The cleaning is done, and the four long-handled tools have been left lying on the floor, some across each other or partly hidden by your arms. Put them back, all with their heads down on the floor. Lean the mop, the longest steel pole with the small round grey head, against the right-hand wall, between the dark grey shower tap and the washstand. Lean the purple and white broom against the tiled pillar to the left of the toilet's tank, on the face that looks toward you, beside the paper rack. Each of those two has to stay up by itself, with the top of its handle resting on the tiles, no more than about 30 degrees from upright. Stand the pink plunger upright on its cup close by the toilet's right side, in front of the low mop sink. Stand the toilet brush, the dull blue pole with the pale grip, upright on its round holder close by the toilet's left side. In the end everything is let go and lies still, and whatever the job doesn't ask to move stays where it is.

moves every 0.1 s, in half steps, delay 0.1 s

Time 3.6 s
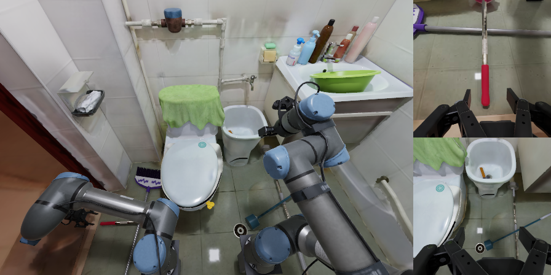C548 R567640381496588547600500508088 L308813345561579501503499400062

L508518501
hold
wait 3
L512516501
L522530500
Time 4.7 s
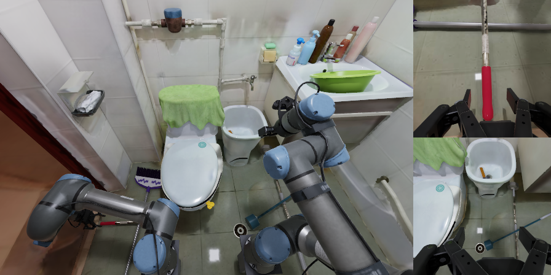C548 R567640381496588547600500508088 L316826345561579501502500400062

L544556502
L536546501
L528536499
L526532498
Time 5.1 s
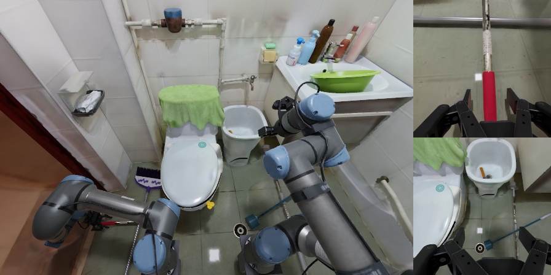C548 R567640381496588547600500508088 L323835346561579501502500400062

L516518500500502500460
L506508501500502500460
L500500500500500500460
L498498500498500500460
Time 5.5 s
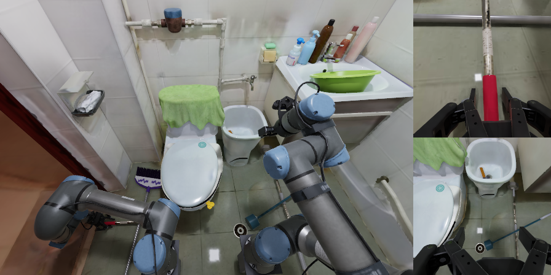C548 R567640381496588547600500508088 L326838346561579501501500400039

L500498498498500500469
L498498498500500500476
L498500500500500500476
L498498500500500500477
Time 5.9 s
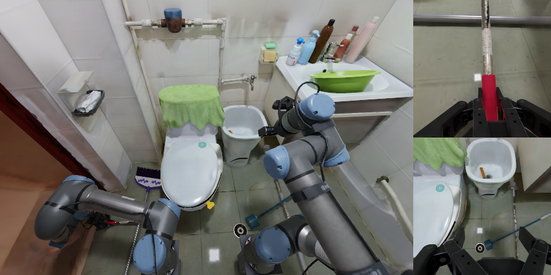C548 R567640381496588547600500508088 L326838346561579501501500400023

hold
L496486500500500502490
L492470499501500506490
L486444499501500512490
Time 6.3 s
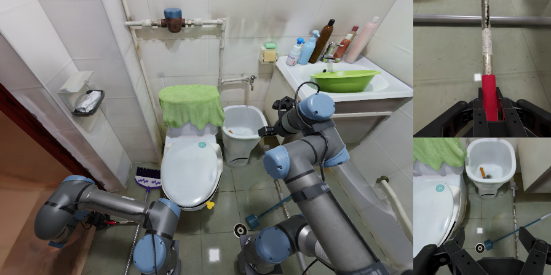C548 R567640381496588547600500508088 L325837346560580500501500400022

L482430500500500516490
L476404500500500522490
L474386500499500528490
L474362496499498532490
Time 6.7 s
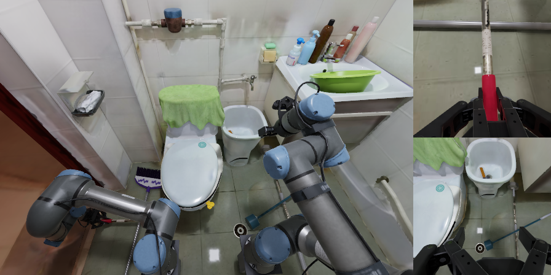C548 R567640381496588547600500508088 L322823346552586501501500400022

L477354490499496536490
L488348479499494536490
L495350469498492538490
L508352459498488538490
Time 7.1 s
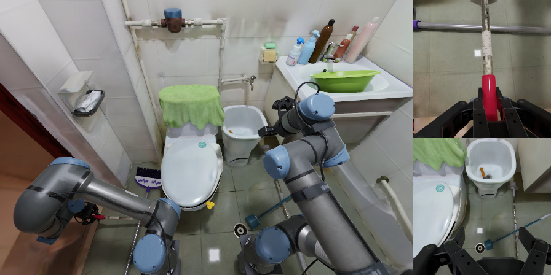C548 R567640381496588547600500508088 L320798343532595501503500400022

L516356453498486538490
L533360447496482538490
L543364446494480540490
L563372448492478539490
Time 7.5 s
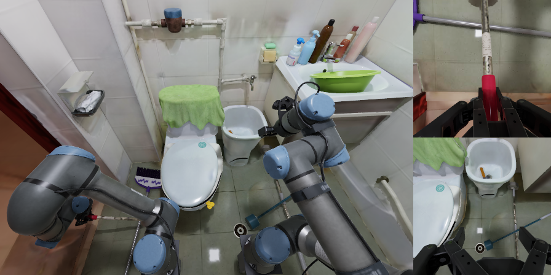C548 R567640381496588547600500508088 L324772335509600501513500401022

L573376451492478541490
L590388460490476539490
L599394469490476541490
L616408487488474541490
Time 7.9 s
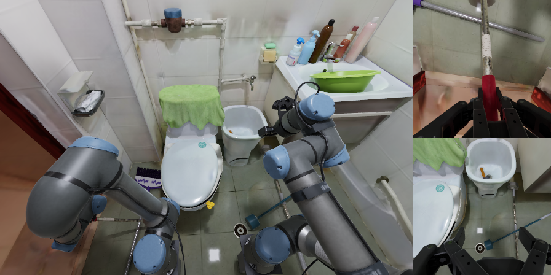C548 R567640381496588547600500508088 L338751326484599495527500404022

L623416498486476541490
L629434516484478539490
L628444526484480537490
L619462537485484533490
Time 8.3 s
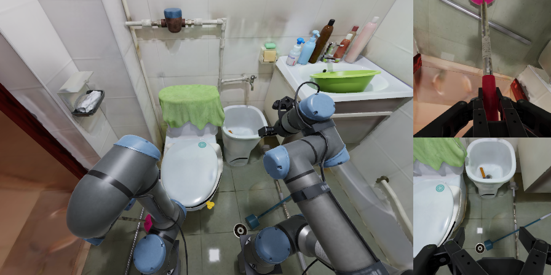C548 R567640381496588547600500508088 L360736327462591482541500409022

L611470541487486529490
L598474543486490525490
L592470545488492525490
L582464548488494523490
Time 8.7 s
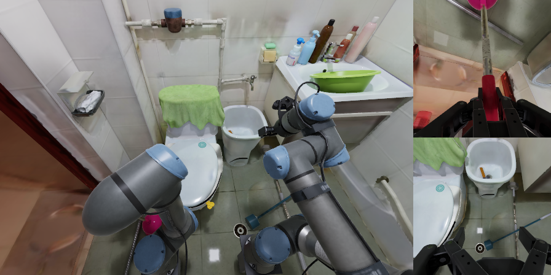C548 R567640381496588547600500508088 L380731334448580471548499412023

L580462546488494523490
L568464543490496519490
L561468538490498517490
L544476528493500513490
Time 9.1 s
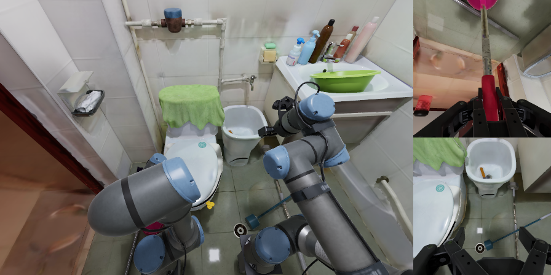C548 R567640381496588547600500508088 L394725341439571464551500414023

L536480523495500512490
L519490512497500506490
L509496507
hold
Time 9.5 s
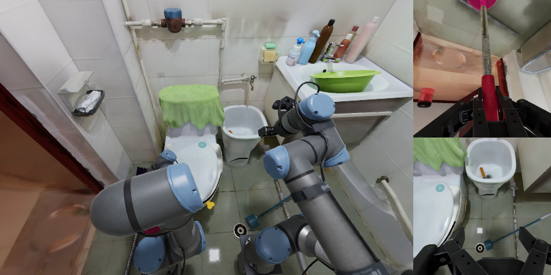C548 R567640381496588547600500508088 L399722345435566462551500414023

hold
hold
R512502503494496497475 L500478500500502500490
R526504506490494495475 L500456500
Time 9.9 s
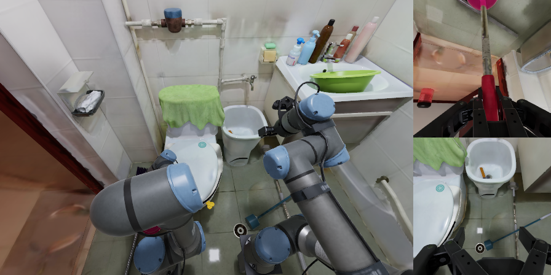C548 R567640381496588547600500508088 L400721345435566461551500414023

R547514514483488490476 L500422500500506500490
R557524517479486488491 L500408500500506500490
R574552529471478485500 L502380496500510500490
R583572534469474483500 L502366496500510500490
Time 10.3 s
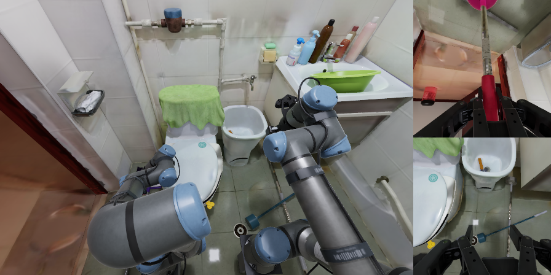C548 R575643383498593537599496515063 L400708345434566463548500413023

R587600540467468483500 L505352494500512500490
R583608540469464485500 L505352492500510500490
R576618541471462489500 L507350491500510500490
R577620539473462491500 L509350491500512500490
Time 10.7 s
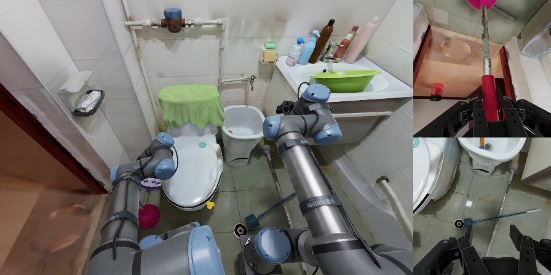C548 R590660390502598518593491536063 L400683344432566468543499410023

R577622537474460494500 L511350491500514500490
R579624532474460494500 L513350491500514500490
R584622530476458498500 L515350491500514502490
R584618528478458500500 L519352494500516502490
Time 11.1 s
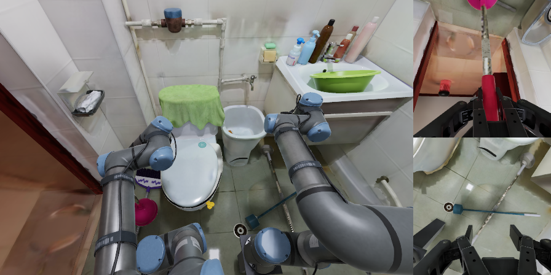C548 R604682397504600503580495559063 L402656342430566473535499406023

R586618524482454502500 L523352494500518502490
R584620520484454502500 L526352496498520502490
R585622516486452503500 L538354504498524502490
R583624512486452503500 L545358508498528502490
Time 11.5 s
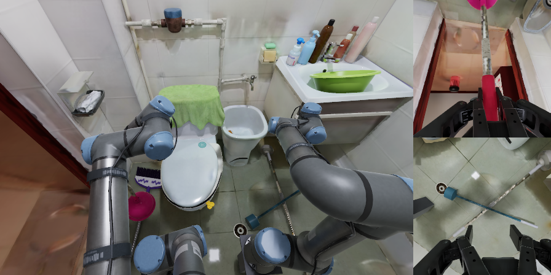C548 R619703401504600493560504580063 L407629341427565481524499403023

R580624508488450503500 L566372522500534500490
R578626503490452503500 L581384532500538500490
R572630499494450503500 L606412550502542498490
R569634492498450504500 L615430559502544496490
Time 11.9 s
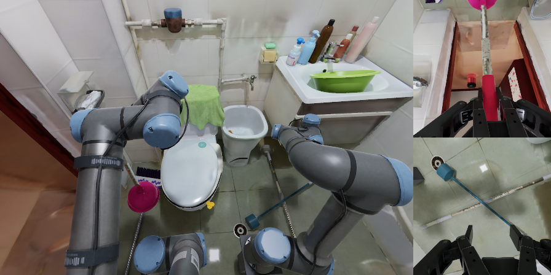C548 R633725403505599487533511594063 L419606346424565497503499400023

R564636486500450504500 L626458570502544496490
R564636484500452502500 L628468572500544498490
R560636480502452502500 L632484573500544498490
R558638477504452502500 L632488573500542498490
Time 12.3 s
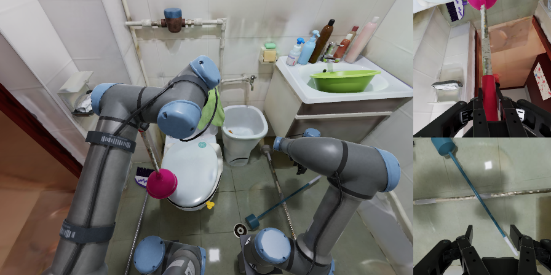C548 R645749401507599488503511599063 L441598358427566518476500403023

R555640475506452505500 L634494573500542498490
R552640477506454505500 L634496575500540500490
R546638476508456505500 L634500573500538500490
R542636476510460505500 L632500575500536500490
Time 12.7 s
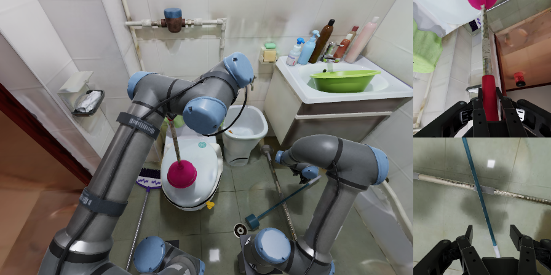C548 R654774397507600494473507596063 L465597371435567536452501412023

R534622479510468505500 L634502573500536500490
R526610482508474505500 L632504573500536500490
R517586490506482503500 L634506571500536500490
R513572493504488502500 L634508573500536500490
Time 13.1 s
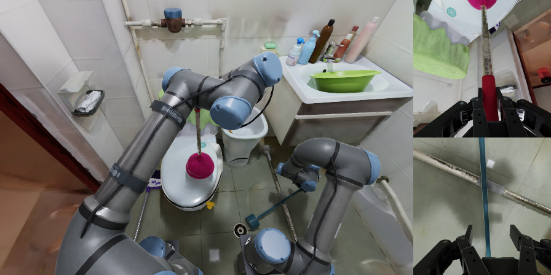C548 R660795394505600501455501589063 L489597384445567550434501425023

R506538497 L634510573500534500490
R502516498 L634514573500534498490
R500500498 L632518573500532498490
L632524573500532496490
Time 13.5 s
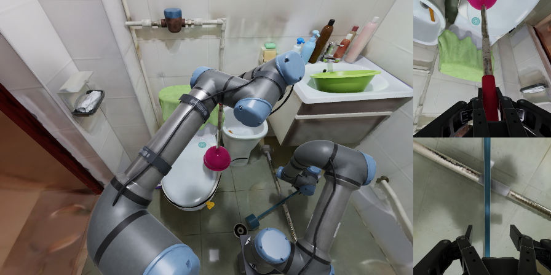C548 R661802393504600502452500587063 L513599397457567561419501441023

L628534574502532496490
L625544576502532496490
L611564575502530498490
L601582574500528500490
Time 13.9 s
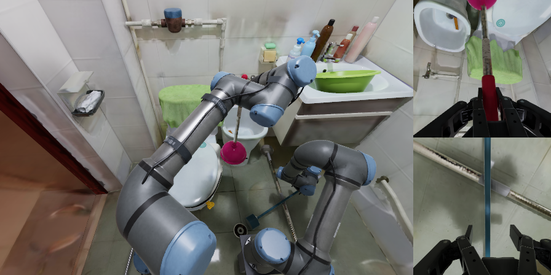C548 R661802393504600502452500588063 L535606411471567569409504458023

L572608565500524502490
L554624561498522504490
L529638551497516506490
L520640548496514504490
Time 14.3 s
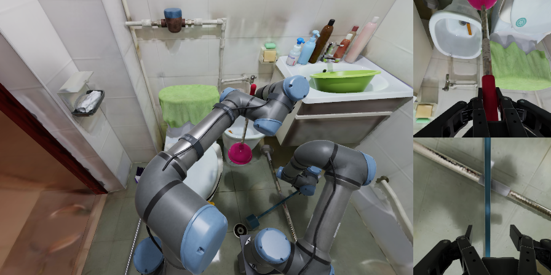C548 R661802393504600502452500588063 L548625423481567572404503472023

L506646539498510504490
L500646538498508502490
L493648531498506502490
L489648531498506500490
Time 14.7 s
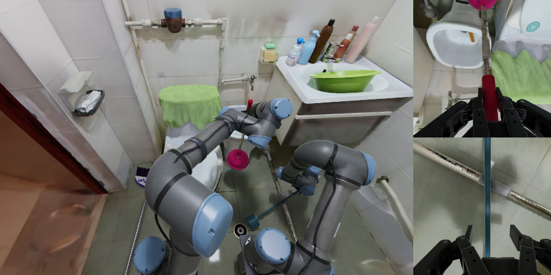C548 R661802393504600502452500588063 L550650430484567572402501478023

L485648529
L483648529
L481648526500502500490
L477648526
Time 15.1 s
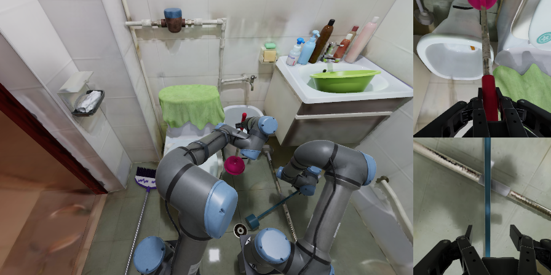C548 R661802393504600502452500588063 L548677435486568572402501481023

L478646522500504502490
L478644520
L480630516
L483614514
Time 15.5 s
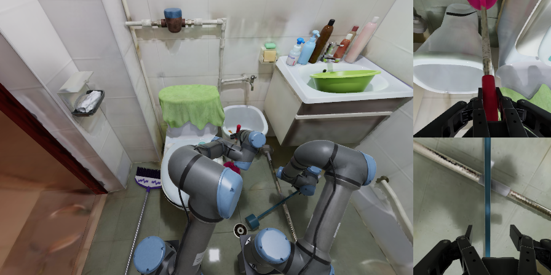C548 R661802393504600502452500588063 L544702439487568573402500482023

L487588509502500500490
L489572505
L494540501
L496518500
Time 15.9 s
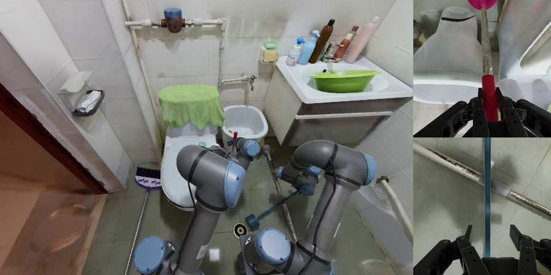C548 R661802393504600502452500588063 L542718441487567573402500482023

hold
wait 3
R500520500 L500518500
R502538500 L500536500
R500568500 L500552500
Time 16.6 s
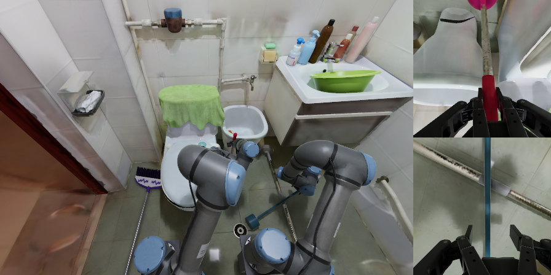C548 R661803393504600503452500588063 L542720441487567573402500482023

R500580498 L500554500
R500590498 L500544500
R502586500 L500534500
R502572500 L500522500
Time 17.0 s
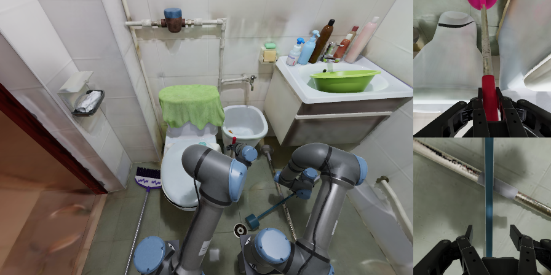C548 R662817393504600503452500588063 L542729441487567573402500482023

R500558500 L500520500
R500544498 L500512500
R500540500 L500508500
R500524500500500500460 L500504500498502500540
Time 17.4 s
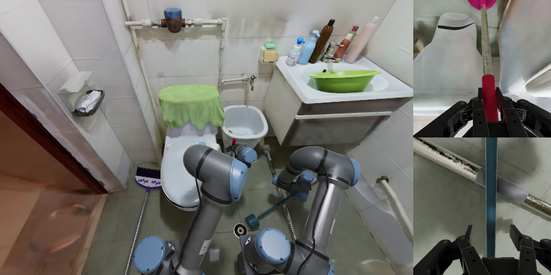C548 R662827393504600503452500588063 L542732441487567573402500482023

R500510500500500500460 L500504500498502500540
R500498498500500500460 L500504500498500500540
R498496498500500500460 L500500502500500500531
R500496500500500500466 L500500500500500500519
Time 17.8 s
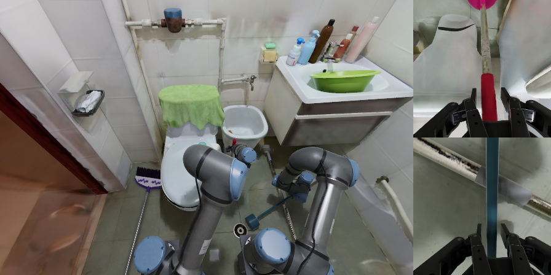C548 R662829393504600503452500588028 L541732441487568573402500483049

R500498500500500500477 L500500500500500500507
R500500502500500500483
R500500500500500500483
R500500500500500500483
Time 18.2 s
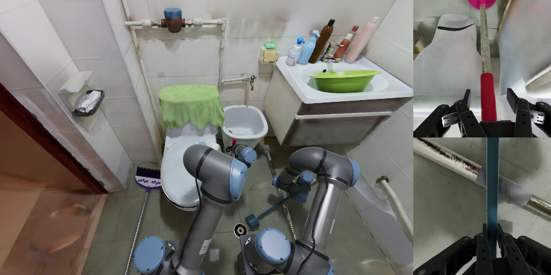C548 R662828393504600503452500588017 L541732441487568573402500482063

hold
R500486500 L503486484
R498472500500500498490 L507472469
R498446500502500496490 L509448443
R496434498503500494490 L513436431
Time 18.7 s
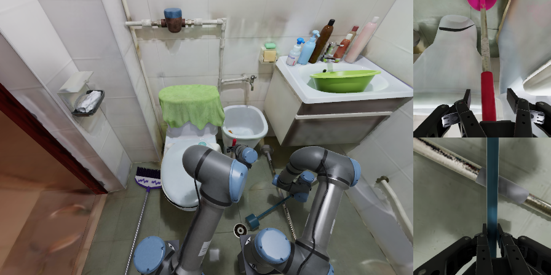C548 R662825393505600503452500588017 L542729437487568573402500482063

R496408498505500492490 L508416414
R492394495505500490490 L505404406498496500500
R491372487505502488490 L461398428489482493500
R490362479505504488490 L424400453481470486500
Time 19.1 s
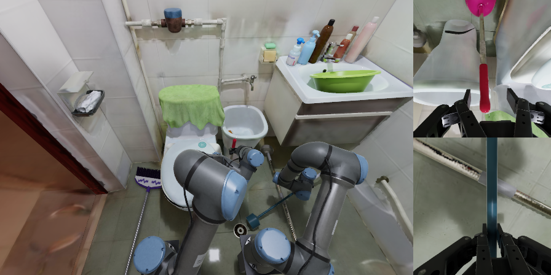C548 R661809392510599506452500588017 L543715423486568572402500481063

R493358463505508488490 L378420491478458480500
R492360453507512487490 L367436507478454480500
R492368441507516487490 L353458524480450482500
R488372437507520487490 L355464526482450482500
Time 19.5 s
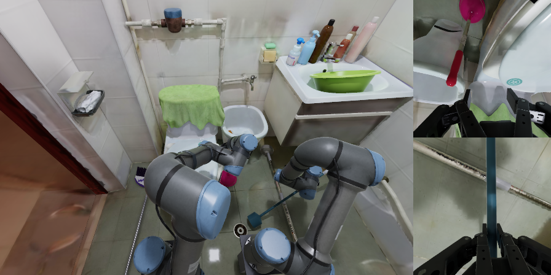C548 R660784385518598508457500590017 L523701420478579557410507457063

R482382432505522486490 L353474526486450483500
R476388431503524486490 L353478524486448483500
R468398437503524486490 L351486522488448483500
R461404440503526486490 L349490520490448483500
